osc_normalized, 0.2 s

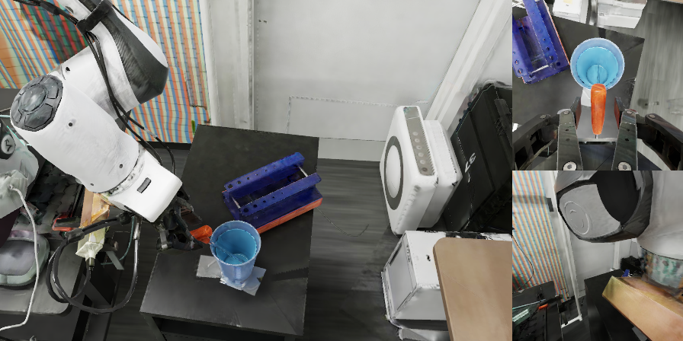R 467 -167 182, 38 6 -92, 19 -98 1, 45. Camera 602 -501 821, -5 59 -80, 100 9 0

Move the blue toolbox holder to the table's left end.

[0.043, 0.136, 0.123, -0.021, 0.057, 0.057, 0.00]
